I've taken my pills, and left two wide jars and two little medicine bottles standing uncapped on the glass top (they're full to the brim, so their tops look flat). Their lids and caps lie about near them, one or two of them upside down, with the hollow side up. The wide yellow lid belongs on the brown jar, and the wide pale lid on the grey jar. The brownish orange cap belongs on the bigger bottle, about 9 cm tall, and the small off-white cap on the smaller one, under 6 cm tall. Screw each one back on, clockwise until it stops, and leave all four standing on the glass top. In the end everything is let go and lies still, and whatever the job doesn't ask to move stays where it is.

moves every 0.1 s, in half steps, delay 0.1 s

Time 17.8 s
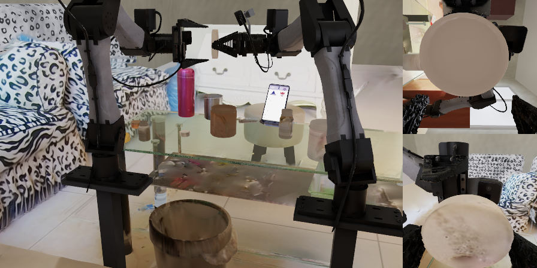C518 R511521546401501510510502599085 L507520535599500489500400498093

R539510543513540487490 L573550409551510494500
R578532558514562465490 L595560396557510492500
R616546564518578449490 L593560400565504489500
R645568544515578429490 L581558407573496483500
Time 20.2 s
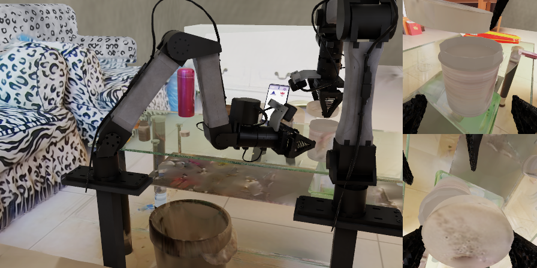C518 R586563509500599517498483599085 L575581501596513523524499403093

R502526466478500500490 L502494504503496492500
R500522468480500501490 L502494502503498492500
R502514476486502501490 L502496500500498494500
R501506486494502500490 L502494498
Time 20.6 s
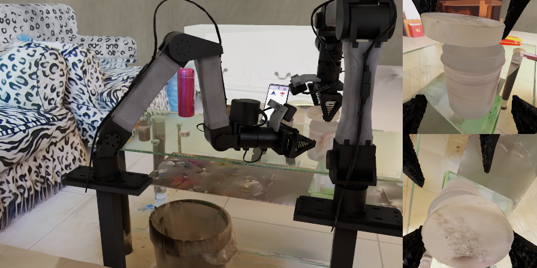C518 R586565505500600510498490600085 L575581501596511525525500403093

R502502494 L502494498
hold
hold
R500498504 L498504502
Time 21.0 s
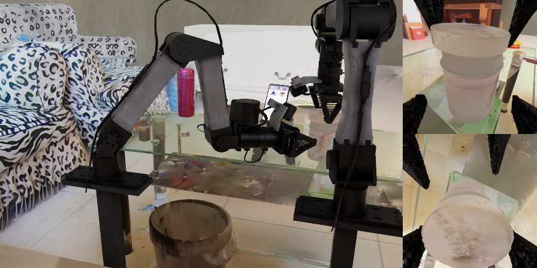C518 R586566504501600507498493600085 L575580501596508525525500403093

R500498502 L498504500
R500496502 L498504500
R500498504 L498504500
R500498502 L498504500
R500498502 L498504500
L498504500
L498504500
R500498502 L498504500
R500498502 L498504500
R500498502
R500496504
R500496504
R504500500500500500490 L518516499500502500500
R508502499 L536526499
R508502499 L552526504502504496500
R506502498 L556512504503502492500
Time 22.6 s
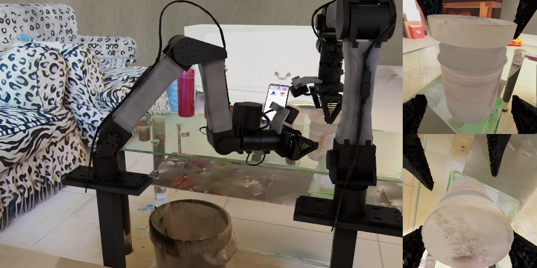C518 R587566504501600507499493600085 L578583502596509525525500403093

L548498503503502492500
L540492501503502492500
L524492500502502494500
L514498497
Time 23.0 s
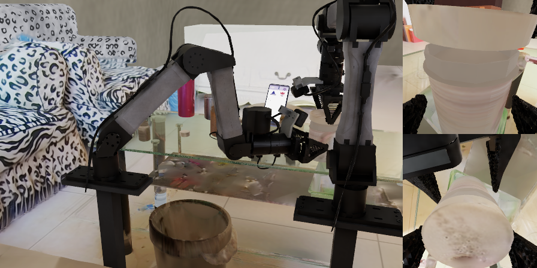C518 R587567503501600506500494600085 L585584503597505525525500403093

L508500495
L508498495
L508496495500502498460
L508496497500502498460
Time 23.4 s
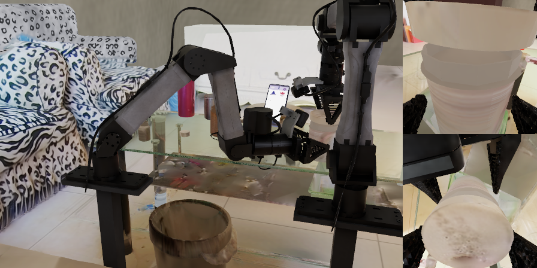C518 R587567503501600506499494600085 L585584503597505525525500403093

L506496496500502500460
L504498496500502500460
L502498496500502500460
hold
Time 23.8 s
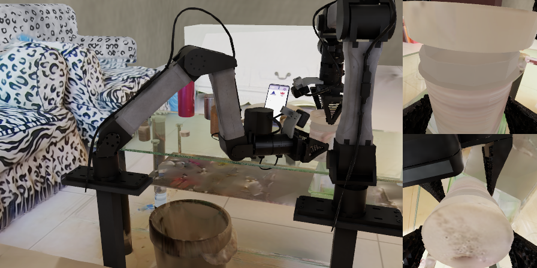C518 R587567503501600506499494600085 L586584503597505525525500403078

L500502498
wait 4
R502506498496502500490
R506512496494502502490
R504518498492502501490
R502524498490502501490
R498528498488500501490
R498534498486500501490
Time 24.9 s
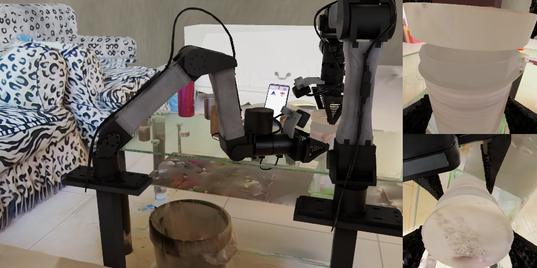C518 R588567503501600506500494600085 L586584503597505525525500403078

R498538494484500503490
R497540490484500503490 L498504500
R497540488484500503490 L498506500
R497542484482500503490 L496508500
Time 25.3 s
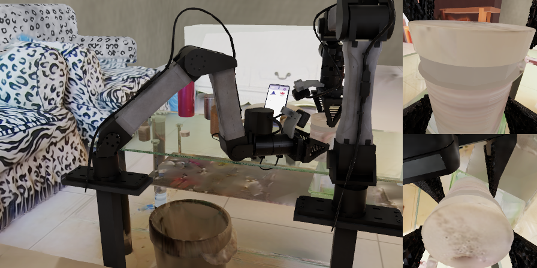C518 R588569503500600504500496600085 L586584503597505525525500403078

R499538484482526501490 L496508500
R499530488484554501490 L496508502
R499528488486578501490 L496508502
R499528488486592501490 L496508502
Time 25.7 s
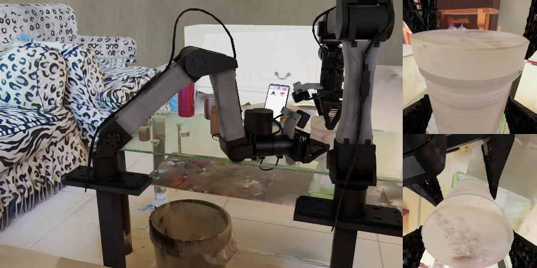C518 R588571503499600501511499599085 L586584502597504524524500403078

R499522490488598499490 L496508504
R499520490488600499490 L496508504
R501520492488602499490 L496508504
R501520492488604499490 L496506502
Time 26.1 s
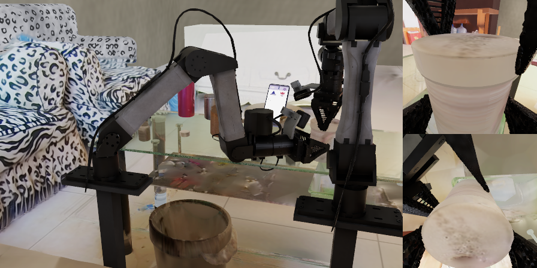C518 R588572503499600501552500586085 L586584502597503523523500403078

R501518492488604499490 L496508502
R501518492488604499490 L498506500
R501516492490604499490 L498506500
R501516492490606499490 L498506500
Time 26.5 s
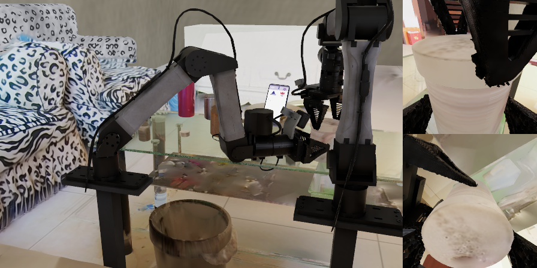C518 R588572503499600500585500553085 L586584502597503523523500403078

R503516492490606499490 L496506500
R503516492488606499490 L498506500
R503516492488606499490 L498506500
R503516492488606499490 L498506502
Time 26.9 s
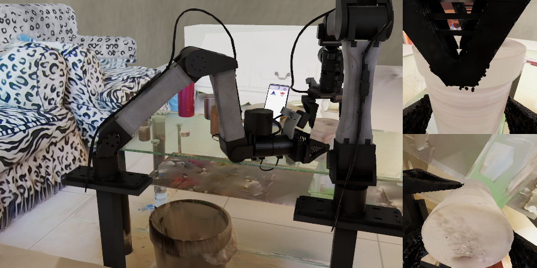C518 R588572503500600500600500509085 L586584502597503523523500403078

R503516492490606499490 L498506502
R503516492490608499490 L498506500
R503516492490608499490 L498506500
R505516492490612499490 L498506500
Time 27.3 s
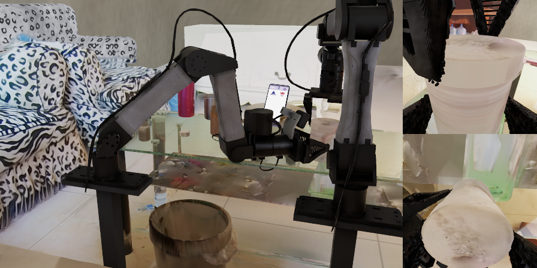C518 R588572503500600499594500465085 L586584502597503523523499403078

R505516492490614499490 L498506502
R500500500500500500490 L500500500500500500490
R500500500500500500490 L500500500500500500460
L500500502500498500460
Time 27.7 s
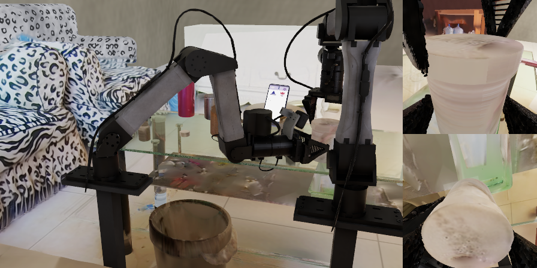C518 R588572502500600498583499445085 L586584501598503521521498402076

L500500498500500500460
hold
R498502498498514502490 L500502500502500502490
R498504498498526502490 L498504500504500504490
R498506496498540502490 L498506500
R498506496498550502490 L498508500
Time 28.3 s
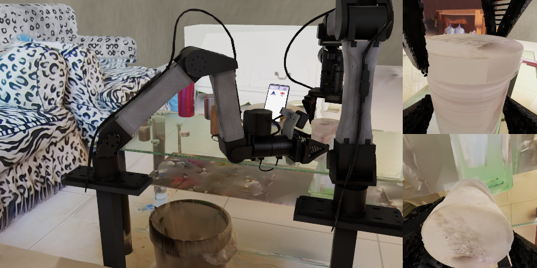C518 R588572502500600498584499445085 L586584501598503521521498402076

R500500500500500500490 L500500500500500500490
L500500500
hold
hold
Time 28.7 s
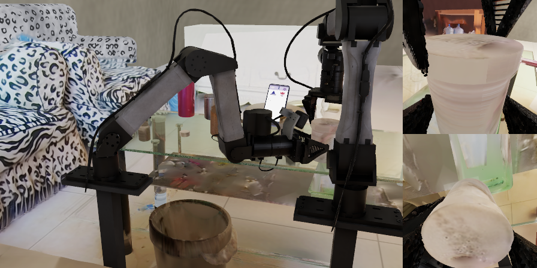C518 R588572502500600498583499444085 L585584501598503521521498402076

hold
hold
R500500500500502500514 L498500502
R500500500500502500509 L496500500
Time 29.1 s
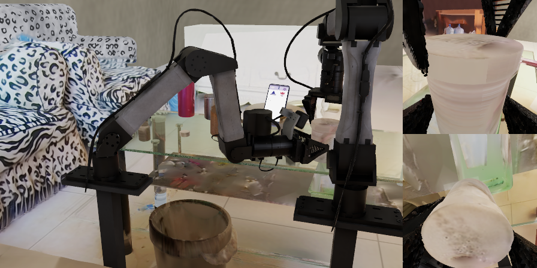C518 R588572502500600498583499445085 L585584501598503521521498402076

R500500500500502500509 L494498500500500500519
L494498498500502502519
R500488502506502498500 L488478495500502500517
R500476504512502499500 L488440493503504490500
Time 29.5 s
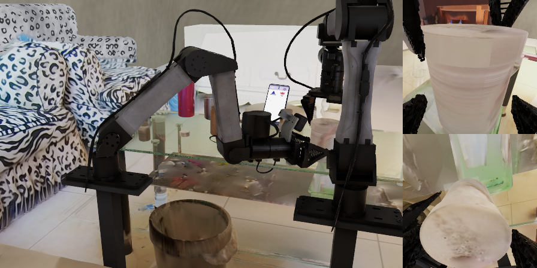C518 R588572502500600498583499445093 L584588501597507522522498403093

R501464508516502497500 L483422491503504488500
R501456508520502497500 L477418490501504488500
R500456522524500496500 L473406486495504488500
R500458534530498494500 L469396484491506485500
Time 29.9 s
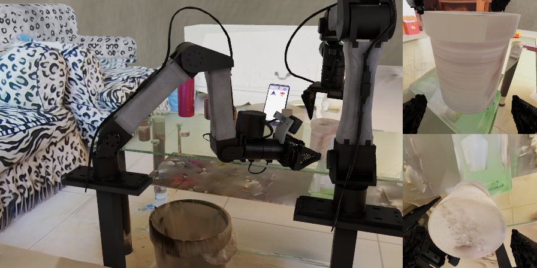C518 R588568502501600505583502445093 L578589499597513522522499403093

R499458546535494492500 L459390485471506490500
R498456554537494491500 L451392487452506495500
R491452570545488489500 L430410503429496505500
R482448585551482486500 L410432524413486514500
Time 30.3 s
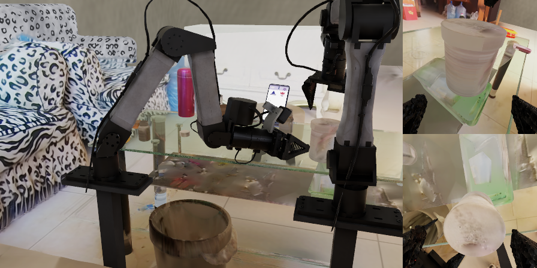C518 R589562507503598519583508446093 L569582497595522521524485404093

R475442598559478482500 L392456549400472521500
R472434606564476480500 L384474558394460525500
R463438602565474483500 L381478566394450523500
R449442597565472483500 L379478568394442523500
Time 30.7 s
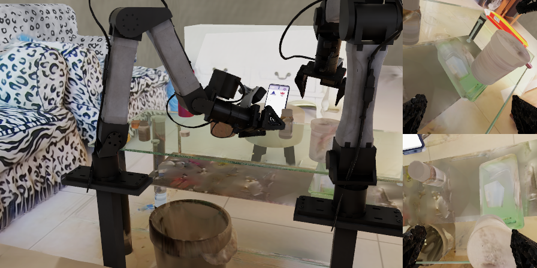C518 R585557518505591542589515456093 L551576508587542526546451426093

R437444592565470485500 L371480567396434521500
R433440592565468485500 L371472565399426517500
R410456588571462487500 L364472555405420513500
R382474582577454489500 L357478544409416514500
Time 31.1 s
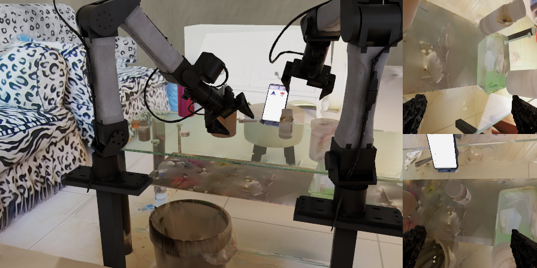C518 R575555527501579562595519474093 L529577522566568530575437480093

R365490567579450492500 L351484536415410512500
R363484563583452494500 L351482534423406513500
R374476557584456498500 L355476540435400507500
R378476552584458500500 L358472550445396506500
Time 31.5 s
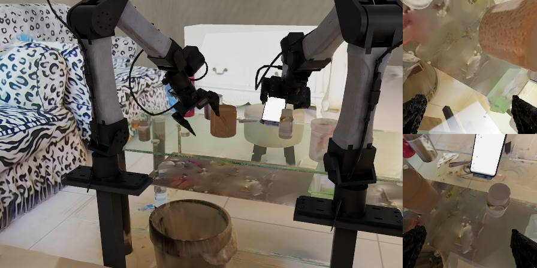C518 R557564531488562578598517502093 L503580532542587526576451543093

R389482544580462502500 L356478554455394507500
R391476536578464503500 L352490558459394509500
R397466535578468505500 L346504547463396511500
R401460533576470505500 L343510543469398514500
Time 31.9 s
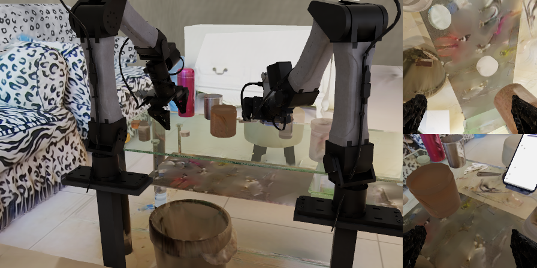C518 R543574534475542587597512522093 L479580542522595522541470586093

R416460532568474505500 L352516530475410514500
R426462531562478504500 L360520524479420517500
R442464526552484506500 L395524513481440513500
R448468526546486505500 L421526507483458507500
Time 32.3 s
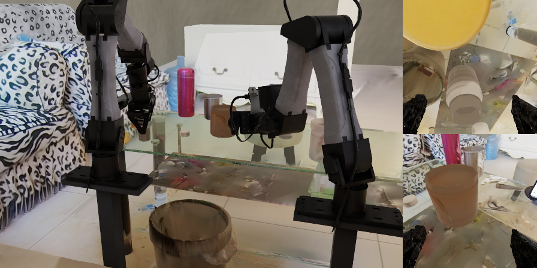C518 R533580538466526591594506534093 L455587546505599512500488599093

R461474517534490504500 L450524500484472503500
R469488512524490502500 L464522497486480499500
R474482506520492501500 L480506503492488499500
R475478506518492501500 L489490507498492498500
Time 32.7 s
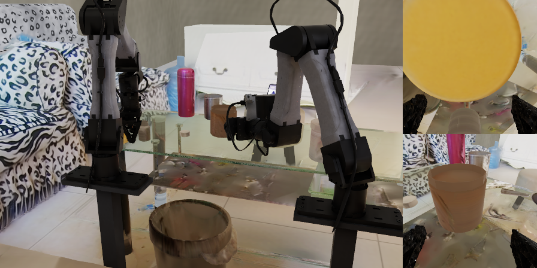C518 R531583540464519591593502536093 L447594544500600502486498599093

R476472504518492503500 L493486508
R476472504516492503500 L493486508
R476472504516492503500 L495488508
R476474504516492503500 L493488508
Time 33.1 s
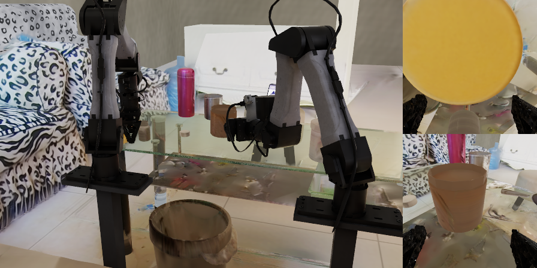C518 R531583540464518592593502536093 L446594544500600502485498599093

R478476502514494503500 L495486508
R484482501510494503500 L500488504
R492486499506498502500 L504492502
R498492502 L504496498
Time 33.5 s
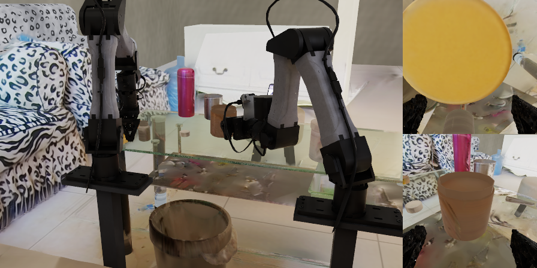C518 R528580540461513591592500539093 L445593546500600502483498598093

L504496500
L504496502
L504498502
L504498502
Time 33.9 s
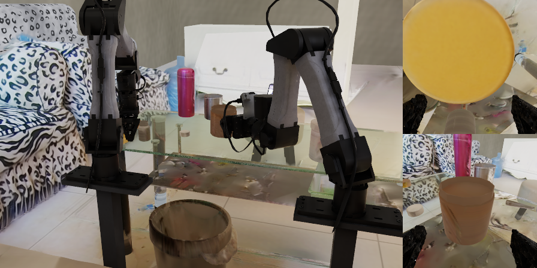C518 R527579541461511591592500539093 L445593545500600501482499598093

R500504500 L504498502
L504498502
L504498502
R502504500
R502504500
R502504500
R502504500
R502504500
R502504500
R502504500
hold
L497500492
L493502481498498500500
L485502479498496500500
L475504478498492500500
L463504477498486500500
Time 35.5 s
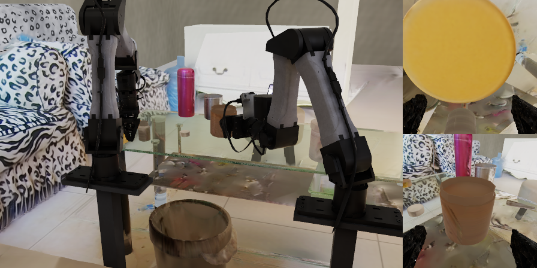C518 R527579541461511591592500539093 L445593545501600501482499598093

L458504477498484500500
L456504477498484500500
L455502479498484500500
L463502479498486500500
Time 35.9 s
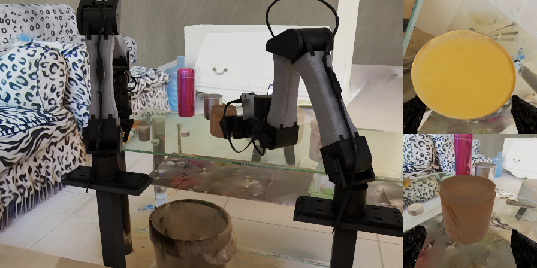C518 R527580540461512591592500539093 L439594544501600500474500596093

L471502480498490500500
L485502483
L491502483
L493502483
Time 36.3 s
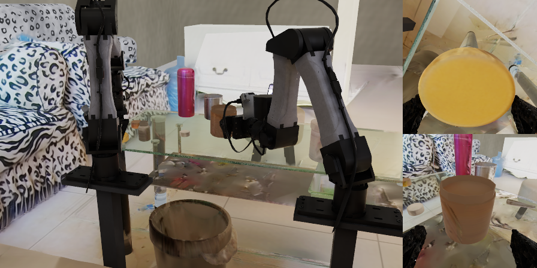C518 R527580540461512591592500539093 L436593543502600500469500595093

L493502483
L493502483
L493502483
L493502485
L495500492
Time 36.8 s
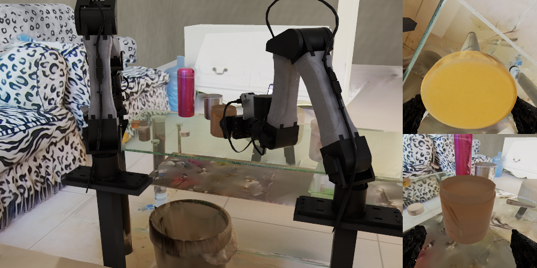C518 R527580540461512591592500539093 L435594542502600500468501595093

L496500496
hold
hold
L498500498500500502460
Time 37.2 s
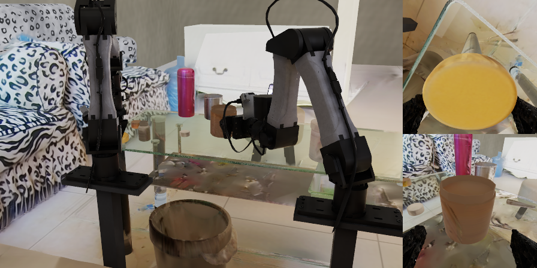C518 R527580540461512591592500539093 L435594541502600500468501595093

L498502498500500502460
L498502498500500502460
L498500500500500502460
L498500500500500502460
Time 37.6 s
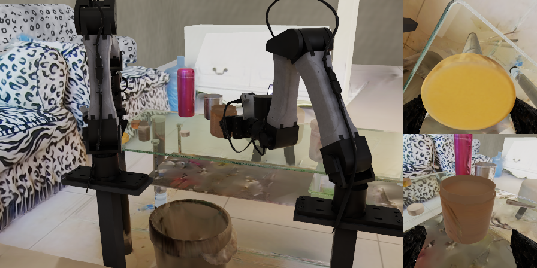C518 R527580540461512591592500539093 L435594541502600500468501595089

R491492519506498502500 L496480502508500505490
R479484539510498505500 L496460504516500505490
R475490544510498505500 L487420517527502518490
R475498538508498505500 L480388531534502528490
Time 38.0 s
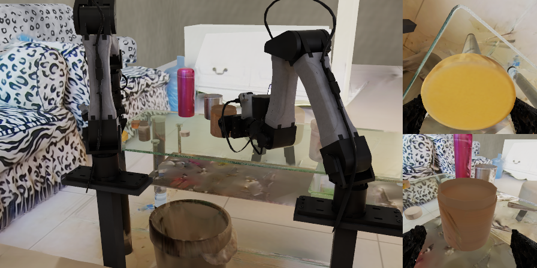C518 R526579544461509592592501539093 L434590541499600504468496595089

R487518519502498500500 L493362538531510542490
R491530509498498498500 L511344545526516554490
R496518502 L568366537515528539490
R496502502 L607400514505534520490
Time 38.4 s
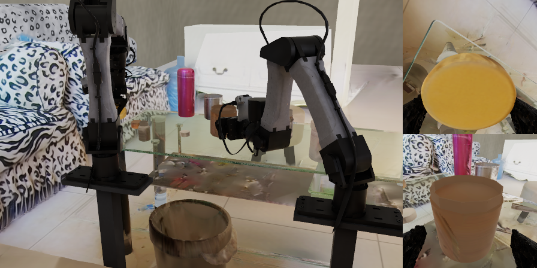C518 R524583547461510591592501539093 L435570547481596522478474594089

R496490504 L637436490494538504490
R496488504 L652450483488538493490
R494488504 L661450493487534487490
R494490502 L670452502485532481490
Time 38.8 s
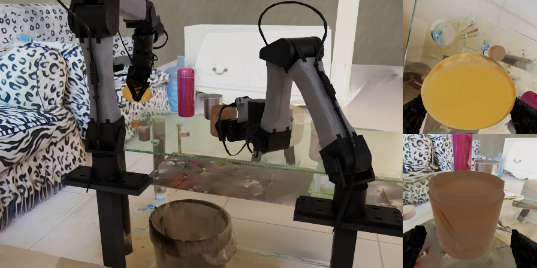C518 R524584548461510591592500539093 L457557547483595528502472596089

R496490502 L678464510481530479490
R496494500 L680470511479528479490
R496494500 L677480514479522479490
R498494500 L673490516479518481490
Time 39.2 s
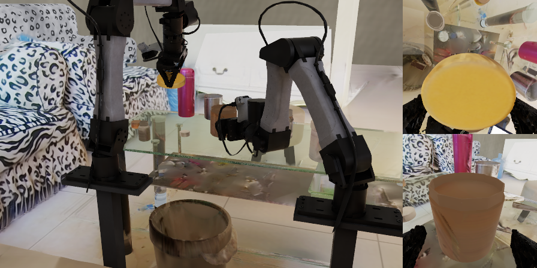C518 R524583548461510591592501540093 L484548550497596527518474595089

R498494500 L657514515477514482490
R498496500 L646532512477512486490
R500496500 L620552506477508490490
R500496500 L606562503476506492490
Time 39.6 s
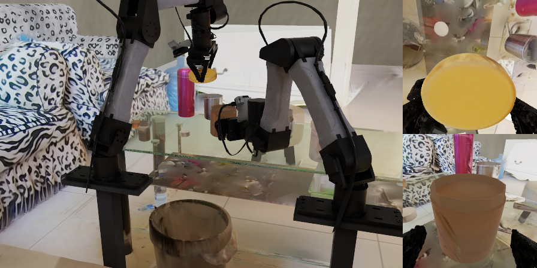C518 R524583548460509591592501540093 L507547555506597522525477594089

L584572498476504496490
L572580497478502498490
L549592489476500504490
L533602484473500510490
